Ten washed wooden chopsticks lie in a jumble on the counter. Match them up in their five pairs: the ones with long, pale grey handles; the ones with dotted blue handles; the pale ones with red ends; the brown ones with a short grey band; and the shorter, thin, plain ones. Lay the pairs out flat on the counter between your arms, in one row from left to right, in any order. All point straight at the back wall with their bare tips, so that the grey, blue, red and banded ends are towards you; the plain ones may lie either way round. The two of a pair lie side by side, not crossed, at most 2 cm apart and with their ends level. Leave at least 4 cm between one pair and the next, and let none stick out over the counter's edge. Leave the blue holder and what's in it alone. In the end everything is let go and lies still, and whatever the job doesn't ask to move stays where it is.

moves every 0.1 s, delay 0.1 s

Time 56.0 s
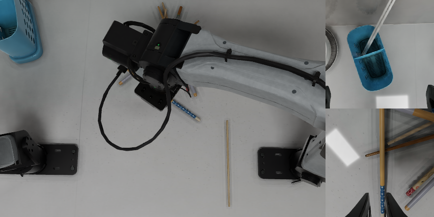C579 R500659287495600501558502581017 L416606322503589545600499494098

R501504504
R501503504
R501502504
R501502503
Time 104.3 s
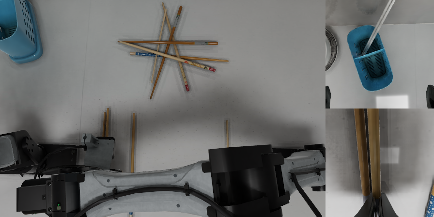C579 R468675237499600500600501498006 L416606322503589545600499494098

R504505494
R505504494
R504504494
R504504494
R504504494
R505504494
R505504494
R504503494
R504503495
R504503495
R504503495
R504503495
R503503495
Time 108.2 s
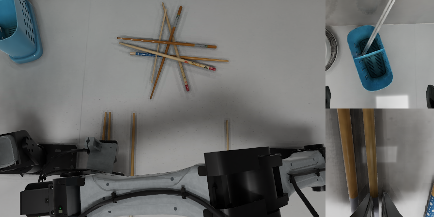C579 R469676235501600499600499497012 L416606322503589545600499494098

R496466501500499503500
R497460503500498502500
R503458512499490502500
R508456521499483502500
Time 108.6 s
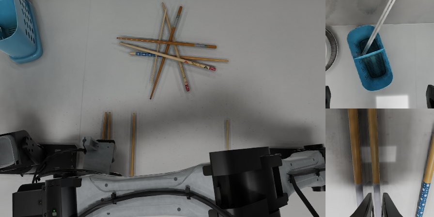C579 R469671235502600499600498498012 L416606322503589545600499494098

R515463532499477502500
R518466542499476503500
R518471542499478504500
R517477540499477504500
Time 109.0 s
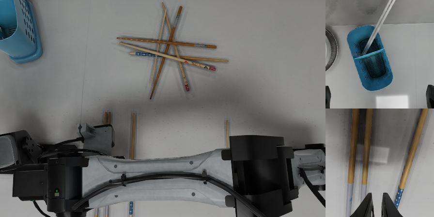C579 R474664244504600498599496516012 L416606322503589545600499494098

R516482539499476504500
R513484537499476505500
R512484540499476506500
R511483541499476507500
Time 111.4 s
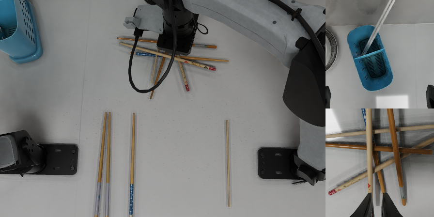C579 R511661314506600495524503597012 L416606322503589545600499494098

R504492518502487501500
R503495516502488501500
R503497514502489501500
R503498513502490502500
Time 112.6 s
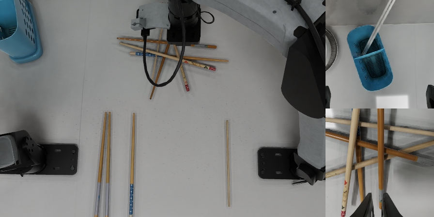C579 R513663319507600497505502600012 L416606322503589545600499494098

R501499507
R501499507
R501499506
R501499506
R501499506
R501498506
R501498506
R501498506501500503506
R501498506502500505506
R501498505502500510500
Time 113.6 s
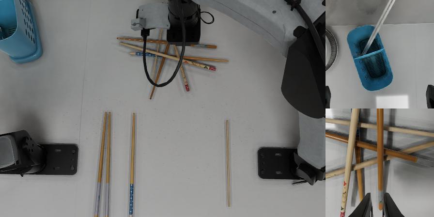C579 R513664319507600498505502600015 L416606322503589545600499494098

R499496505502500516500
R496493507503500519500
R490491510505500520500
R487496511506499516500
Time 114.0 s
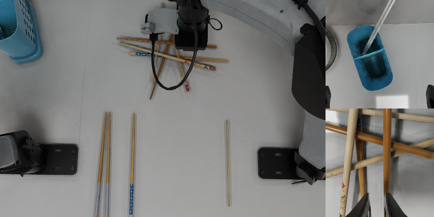C579 R517668318501600495506505600017 L416606322503589545600499494098

R487502509505499512500
R489503509505499510500
R490497509504499508500
R491496509504499508500
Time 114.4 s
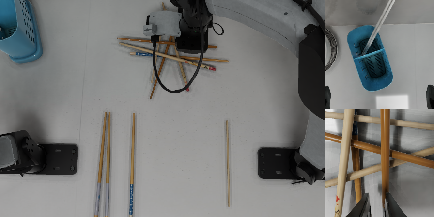C579 R516672318495600496506504600017 L416606322503589545600499494098

R492496509504499507500
R493499508503499506500
R495502507503499505500
R495503506502499505500
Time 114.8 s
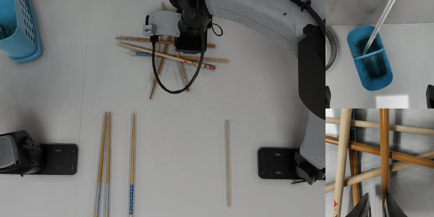C579 R515673318493600497506503600017 L416606322503589545600499494098

R496505506502499504500
R497506505502499504500
R497506505501499504500
R498506505501499503500
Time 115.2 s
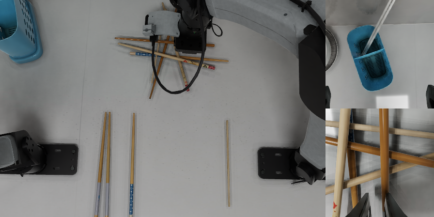C579 R514673319492600498506502600017 L416606322503589545600499494098

R498506505501499503500
R498506504
R499506504
R499506504
R499506504
R499506504
R499506504501500503495
R499505504500500503495
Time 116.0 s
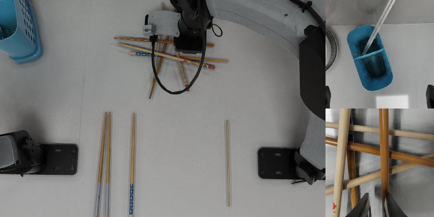C579 R514673319491600499506502600016 L416606322503589545600499494098

R499506503500499502494
R499506502500499502495
R499506502500499502495
R500506501499499501495
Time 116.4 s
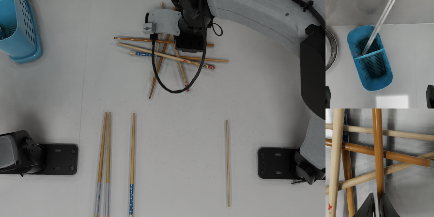C579 R514673320490599500507500600007 L416606322503589545600499494098

R500505500499499501495
R501506499
R501506499
R501506499
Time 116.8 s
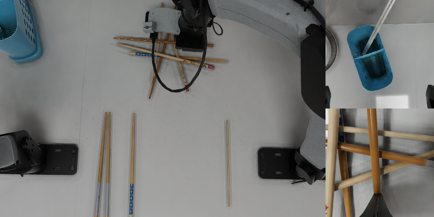C579 R514673321489599501507500600000 L416606322503589545600499494098

R501506499
R501506499498499501507
R501506499
R501506499
R501506498
R501506498
R501506498
R501506499
R501506499
R501502499499499501518
R501500498498499501518
R501492499499499500512
R501484501
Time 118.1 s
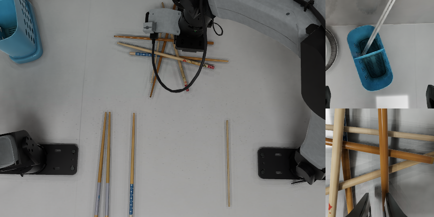C579 R514673320489599500507501600017 L416606322503589545600499494098

R500481502
R499479504
R497482506502499503500
R496484507503499503500
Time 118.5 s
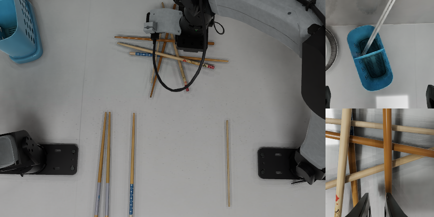C579 R515672319491600497507503600017 L416606322503589545600499494098

R496485507503499503500
R495485508504499504500
R494485509504499504500
R494486509504499504500
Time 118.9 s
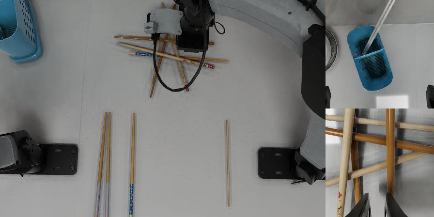C579 R515671318492600496507504600017 L416606322503589545600499494098

R494486509504499504500
R494486509504499504500
R494486511504498504500
R494486513504497504500
R494489513503497503500
R496494509502497502500
R498500506
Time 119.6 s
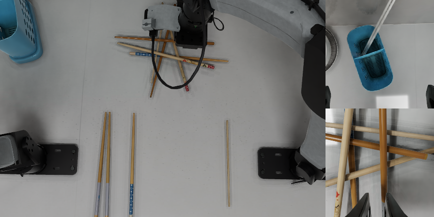C579 R514669320490600498505502600017 L416606322503589545600499494098

R499506505
R499510505
R500512504
R500512504
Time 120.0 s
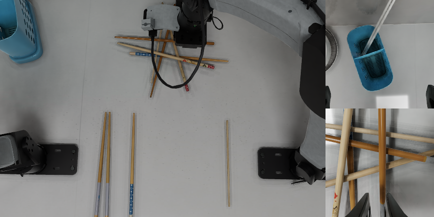C579 R513670320490600498503502600017 L416606322503589545600499494098

R500512503
R500512504
R500511504
R500511503
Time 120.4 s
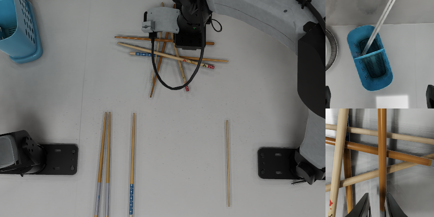C579 R513672320491600498503502600017 L416606322503589545600499494098

R500510504
R501508503
R501506503
R501505503
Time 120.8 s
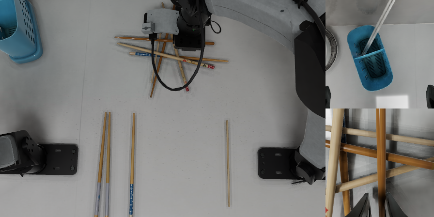C579 R513674321490600498503502600017 L416606322503589545600499494098

R501504503
R501504503
R501504503
R501504503
R501504503
R501504503
R501504503
R501504503
R501503502
R501502501
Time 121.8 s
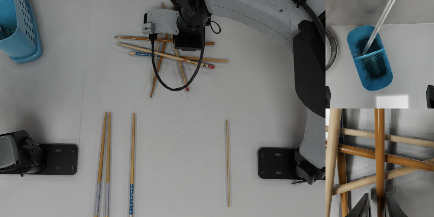C579 R513675321490599499503502600017 L416606322503589545600499494098

hold
hold
hold
R500500500500500500495
R500500500500500500495
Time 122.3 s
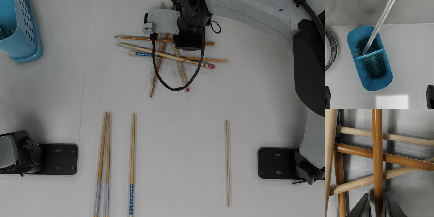C579 R513675321490599499503501600016 L416606322503589545600499494098

R500500500500500500494
R500500500500500500495
R500500500500500500495
R500500500500500500495
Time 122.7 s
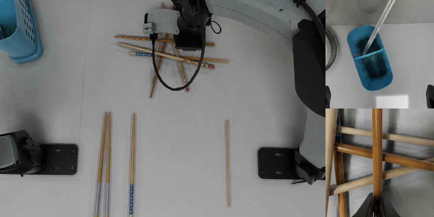C579 R513675321490599499503501600007 L416606322503589545600499494098

R500500500500500500495
R500500500500500500495
R500500500500500500495
R500500500500500500507
hold
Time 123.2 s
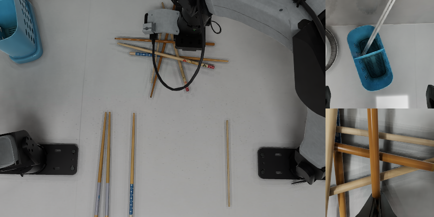C579 R513675321490599499503501600005 L416606322503589545600499494098

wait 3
R499498501
R499495501500500501500
R499487501
R499479501
R498470502
R497461503502501502500
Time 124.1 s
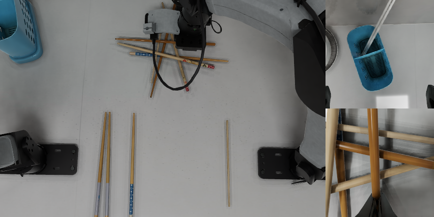C579 R514674321491600498503502600005 L416606322503589545600499494098

R498461496502507502500
R500462488502513501500
R501468473502520500500
R503475463502525499500
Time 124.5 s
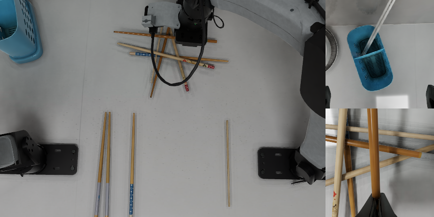C579 R514667321490600499509502600005 L416606322503589545600499494098

R502484467501520499500
R502488468501521499500
R503489469502523500500
R503489471503521500500
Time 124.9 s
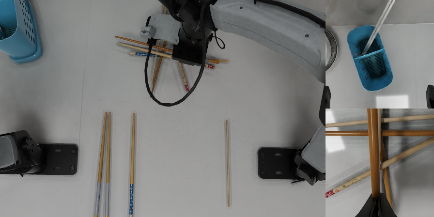C579 R515665309493600498527504596005 L416606322503589545600499494098

R500486467504522501500
R499486466504524501500
R501489471503522501500
R502489469503523501500
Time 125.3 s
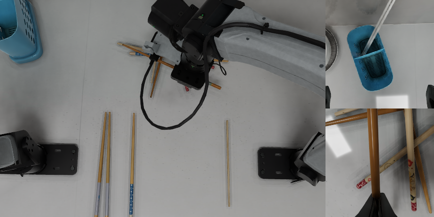C579 R516665296495600499544503590005 L416606322503589545600499494098

R502490467503525501500
R502490470503522501500
R501490468503523501500
R503490467503525501500
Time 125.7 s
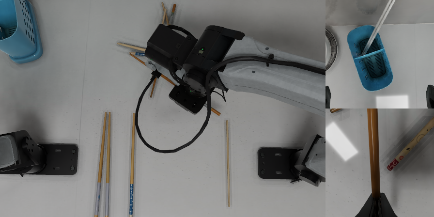C579 R517664285497600499560503580005 L416606322503589545600499494098

R504491471503523500500
R504491468503524501500
R504491467503526501500
R505492470503523500500
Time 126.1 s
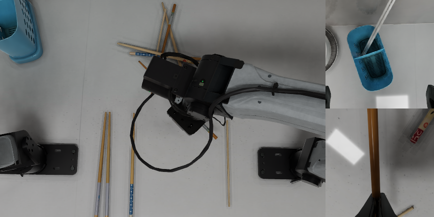C579 R517664274498600499574502568005 L416606322503589545600499494098

R505492468502524500500
R505492467502526500500
R506493470502523500500
R507492468502524500500
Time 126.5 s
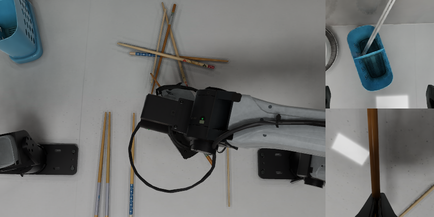C579 R517664261499600499585501553005 L416606322503589545600499494098

R507492466502526501500
R507493470502523501500
R507495468502525501500
R507496467501527501500
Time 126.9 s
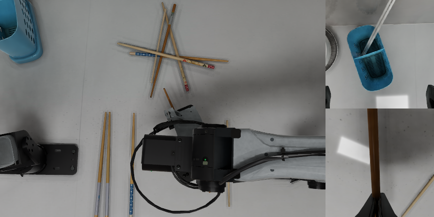C579 R518663250500600499593500536005 L416606322503589545600499494098

R506496471501523501500
R505502473501525501500
R504507477500527501500
R503508482500522501500
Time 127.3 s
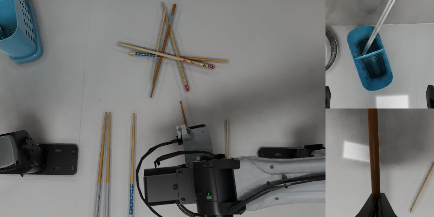C579 R520665240502600499598499517005 L416606322503589545600499494098

R500512488500517502500
R498514494501513502500
R499516496501509502500
R498511497501506502500
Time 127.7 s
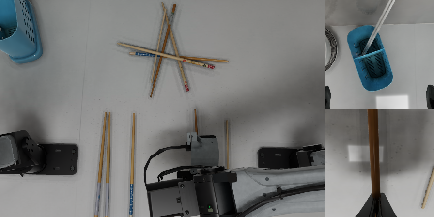C579 R521669236502600498600498502005 L416606322503589545600499494098

R497508498501504502500
R496506498501503502500
R498507498
R499508499
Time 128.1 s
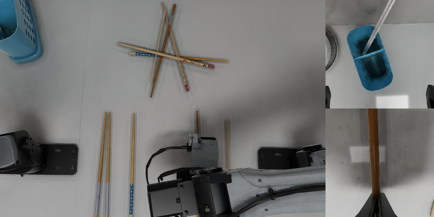C579 R520673236501600498600499498005 L416606322503589545600499494098

R500507499
R499506499
R499505499
R499502499
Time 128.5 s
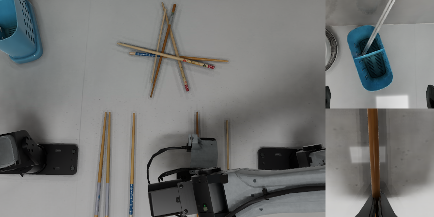C579 R520675236501600498600499498005 L416606322503589545600499494098

hold
hold
hold
hold
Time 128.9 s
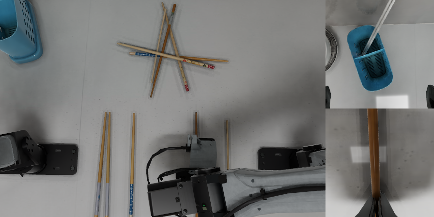C579 R520676236500600498600500498005 L416606322503589545600499494098

hold
hold
R501499502
R501499502
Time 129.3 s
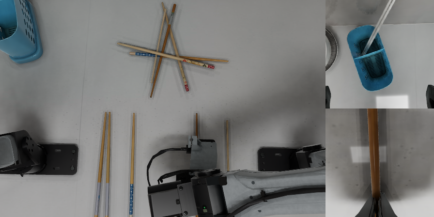C579 R520676235500600498600500497005 L416606322503589545600499494098

R501499502
R501499502
R501499502
R501499502
R500498502
R500498502
R500498502
R500498502
R500498502
R500498501
R500498501
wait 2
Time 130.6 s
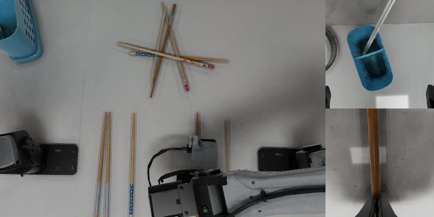C579 R520676235501600499600499497005 L416606322503589545600499494098

hold
hold
hold
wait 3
R499500500500500500514
